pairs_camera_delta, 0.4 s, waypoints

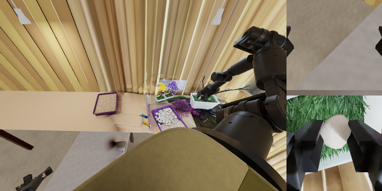R 553 19 954, -1 41 91, -92 -35 14, 24. L -657 498 625, -45 13 88, 80 -38 46, 77. Base. Head -34 41. Camera 795, 0 -75 -67

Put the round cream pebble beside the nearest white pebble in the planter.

R: position x=+0 y=+7 z=+14 rotation rx=-0.5 ry=+0.0 rz=-0.3 grip=-6 | L: position x=+0 y=-1 z=+0 rotation rx=+0.1 ry=+0.0 rz=+0.0 | base forward=+0 left=+0 turn_left=-0.1 | head pan=+0.3 tilt=+0.0
